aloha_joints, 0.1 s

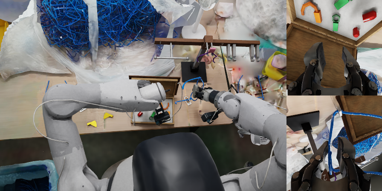R joints -112 75 85 -126 -108 20 5, 435 -178 152, 53 48 -69, -28 88 39, 17. L joints -18 -72 23 -104 58 -57 -30, 403 23 95, 26 -4 -96, -38 92 -14, 34. Camera 45 54 1144, 34 0 -94, 2 -100 0
[-0.313, -1.255, 0.406, -1.814, 1.015, -0.999, -0.516, 0.27, -1.959, 1.304, 1.482, -2.196, -1.876, 0.356, 0.093, 0.13]

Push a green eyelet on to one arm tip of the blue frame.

[-0.355, -1.276, 0.465, -1.813, 1.101, -0.957, -0.414, 0.28, -1.959, 1.304, 1.482, -2.196, -1.876, 0.356, 0.093, 0.00]
